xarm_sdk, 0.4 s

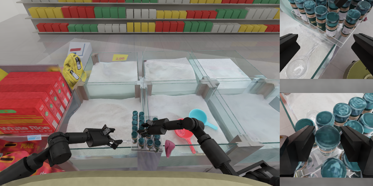R 569 -18 134, 34 62 -71, 88 -48 0, 39. L 497 124 171, 41 -57 -71, -81 -59 1, 76. Base. Camera 117 2 901, 71 -1 -70, 0 -100 1
right.set_servo_cartesian([568.9, -17.8, 133.9, -179.7, -44.6, 61.0])
right.set_gripper_position(427)
left.set_servo_cartesian([497.1, 124.3, 170.6, 179.5, -44.8, -53.4])
left.set_gripper_position(833)
base.move(0.0, 0.0, 0.0)

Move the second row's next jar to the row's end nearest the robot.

right.set_servo_cartesian([572.2, -19.8, 116.3, -179.5, -44.4, 60.9])
right.set_gripper_position(365)
left.set_servo_cartesian([497.0, 124.3, 170.5, 179.5, -44.8, -53.4])
left.set_gripper_position(850)
